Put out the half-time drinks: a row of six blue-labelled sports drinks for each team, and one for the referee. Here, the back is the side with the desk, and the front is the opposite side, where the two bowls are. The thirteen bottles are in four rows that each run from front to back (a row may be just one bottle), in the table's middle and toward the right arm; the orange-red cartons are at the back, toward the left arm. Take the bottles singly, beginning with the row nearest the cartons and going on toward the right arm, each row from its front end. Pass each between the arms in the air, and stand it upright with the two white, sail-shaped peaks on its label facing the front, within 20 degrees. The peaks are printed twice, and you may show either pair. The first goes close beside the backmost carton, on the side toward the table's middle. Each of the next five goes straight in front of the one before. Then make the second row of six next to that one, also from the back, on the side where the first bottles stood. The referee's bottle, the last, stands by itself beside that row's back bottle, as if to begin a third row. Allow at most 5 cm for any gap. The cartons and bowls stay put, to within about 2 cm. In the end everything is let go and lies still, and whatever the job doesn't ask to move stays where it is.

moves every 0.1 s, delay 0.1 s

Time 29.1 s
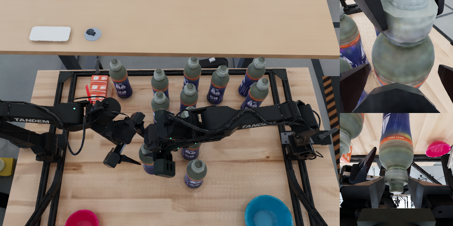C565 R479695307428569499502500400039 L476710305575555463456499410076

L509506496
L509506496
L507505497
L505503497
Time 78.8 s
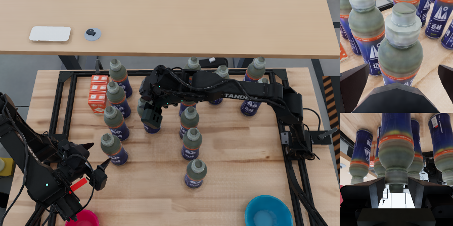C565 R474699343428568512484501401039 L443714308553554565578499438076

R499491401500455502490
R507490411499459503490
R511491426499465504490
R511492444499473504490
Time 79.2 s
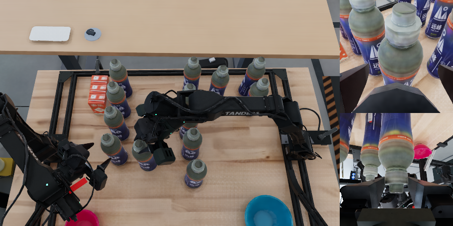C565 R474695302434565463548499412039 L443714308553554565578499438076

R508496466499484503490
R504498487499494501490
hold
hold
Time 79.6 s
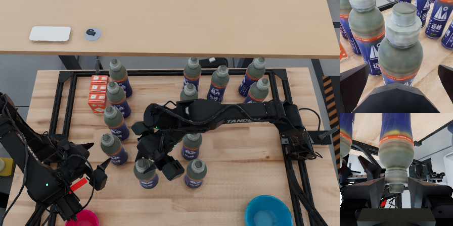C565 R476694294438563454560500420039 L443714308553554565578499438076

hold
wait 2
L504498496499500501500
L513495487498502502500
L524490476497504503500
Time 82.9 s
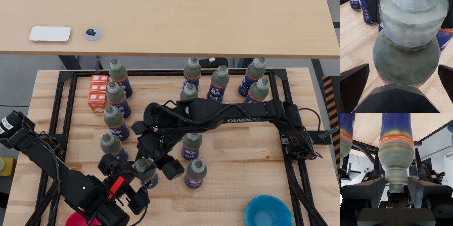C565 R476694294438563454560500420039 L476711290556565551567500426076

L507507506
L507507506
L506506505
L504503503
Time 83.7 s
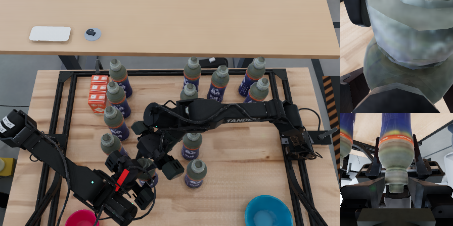C565 R476694294438563454559500420039 L480714294557565551567499426064

L500500500500500500460
L500500500500500500460
R500502500500500500514 L500498500
R499504501500500499511
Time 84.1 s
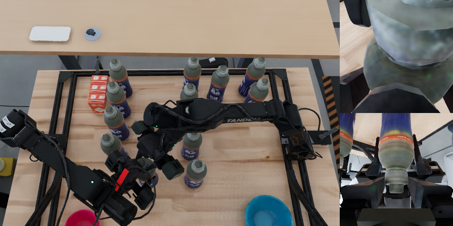C565 R476694294438563454559500420039 L480714294557565551567499426064

R502500502500500499509
R504497503 L501498500
R504499503 L501498500
R504498503 L501498500
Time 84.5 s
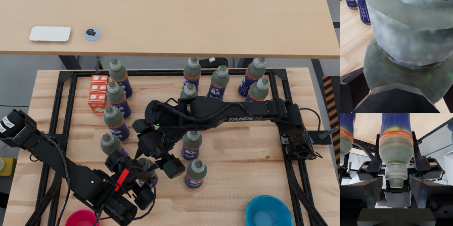C565 R477692295437563453559500420048 L480715293556566550567500426064

R504498504
R503499503
R503500502
R503500502
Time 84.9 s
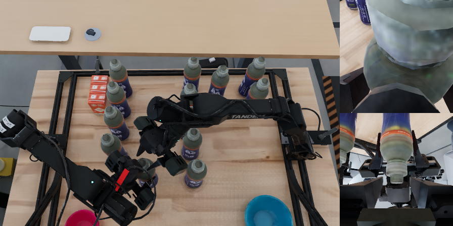C565 R478690296437562453559499419048 L480715293557565550567500426064

R502500502
R502500502
R502500502
R502501502
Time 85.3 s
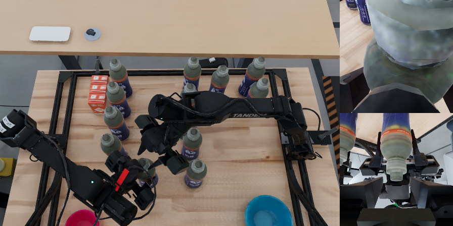C565 R479688296437562453559499420048 L480714293557565550567499426064

R502501502
R502501502501500499532
R502501502501500499532
R502500502500500499520
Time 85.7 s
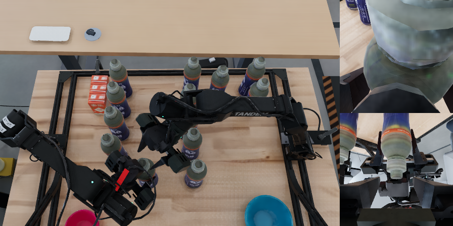C565 R480687297438563453560500420067 L480714293557565550567499426064

R502501502
R502500501
R502500502
R501502502
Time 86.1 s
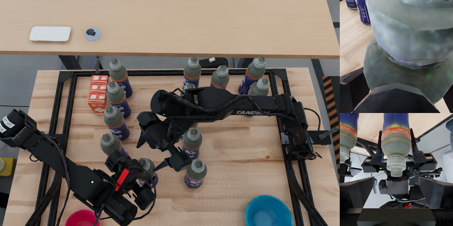C565 R481686298438563453560499420078 L480714293557565550567499426064

R501502501
R500503500
R500504500
R500504500
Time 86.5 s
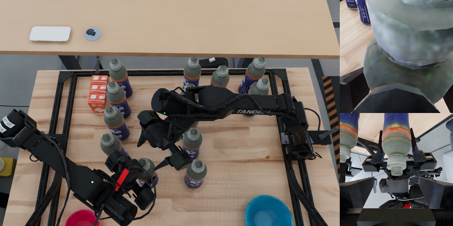C565 R481685298437562453559499420078 L480714293557565550567499426064

R500505500
R499502501
hold
hold
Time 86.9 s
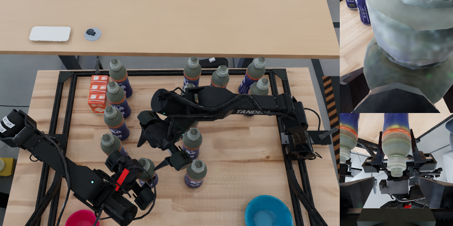C565 R481686298438563453560499420078 L480714293557565550567499426064

hold
L490503498
L466509493500502501490
L441516490499504501490
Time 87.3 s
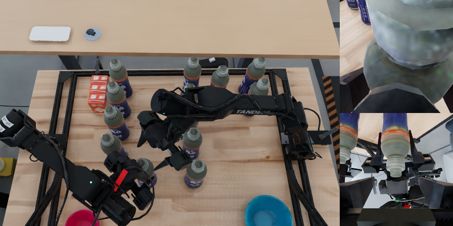C565 R481686298438563453560499420078 L474715292557565550566500425064

L430520495499504501490
L437519503500504500490
L458513507
L482506504
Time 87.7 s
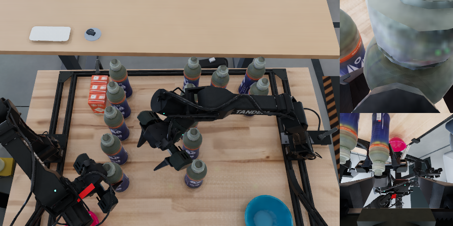C565 R481686298438563453560499420078 L450722292559566547562500422064

L496501501
hold
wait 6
R502500499
R507501498501502499500
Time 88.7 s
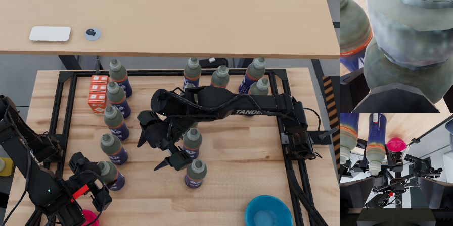C565 R481686298438563453560499420078 L449722293559565547563499422064

R514500498501504499500
R522501497501505498500
R528502497501507498500
R534504498501508498500
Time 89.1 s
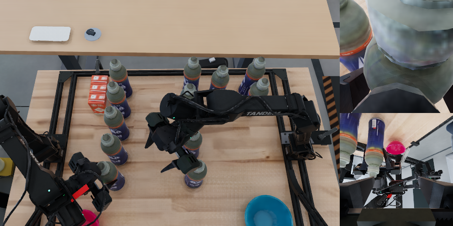C565 R489687297437566459554499416078 L449722293559565547562499422064

R538509498501508497500
R540512499501508497500
R541514501501509498500
R541517503500509499500
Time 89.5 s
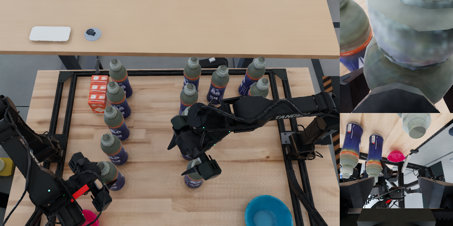C565 R503690296435568466546500411078 L449722293559565547562499422064

R538519505500508499500
R534519505501507499500
R528517505501507499500
R522514504500505500500
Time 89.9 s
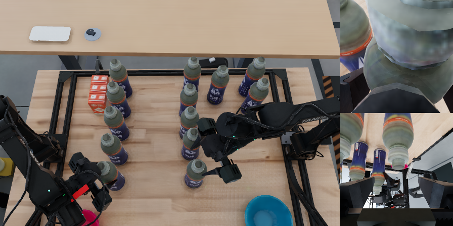C565 R520697298433569475535500406078 L449722293559565547562499422064

R513508503500503500500
R505504501
hold
hold
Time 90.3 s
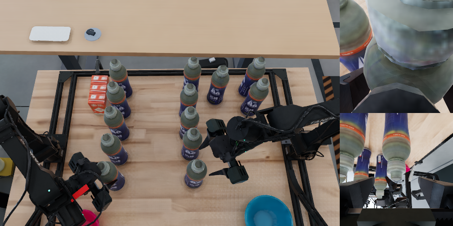C565 R523699298432569477533501406078 L449722293559565547562499422064

hold
hold
R498501500500500500484 L501505500
R497504499500500500484 L501510500
R496504499500500500489 L501511500
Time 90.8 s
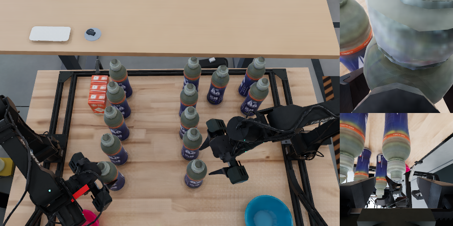C565 R522699298432569477533500405065 L449723293559565547563499422064

R496505499 L501510500
R496505499 L501508500
R496505499 L500505499501500501490
R496505498 L500503499501501501514
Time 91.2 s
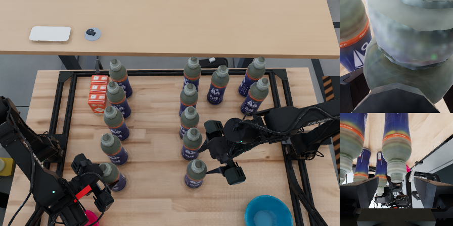C565 R521701298432569477533500405063 L450726293559565547563500422064

R497505498 L500501500500500500514
R496505499 L499501501500500500512
R497505499
R496505499 L496498497
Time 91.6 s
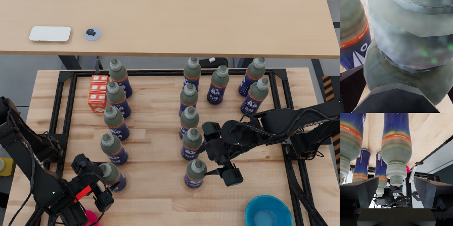C565 R520703298432569477533500405063 L450726293560564547562500422076

R496505499 L493494494
R496505499 L492492494
R497505499 L492492494
R497505499 L492492493
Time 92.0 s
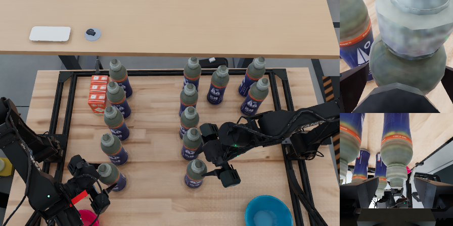C565 R518704297432569477533500405063 L447724291560564547562500422076

R496505499 L491492493
R497504499 L491492494499500501500
R498502499 L491493494
R498503500 L492493494
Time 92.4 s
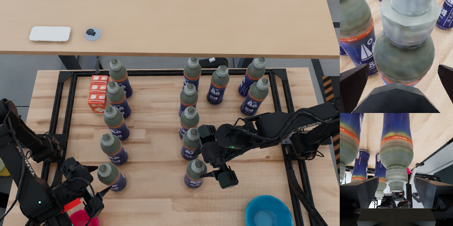C565 R517706297432569477533500405063 L444720288560565547562499422076

R498503500 L492492494
R499502499500500501460 L492492494
R500502500500500500460 L492492494
R500501500500500500460 L495490496500502500500
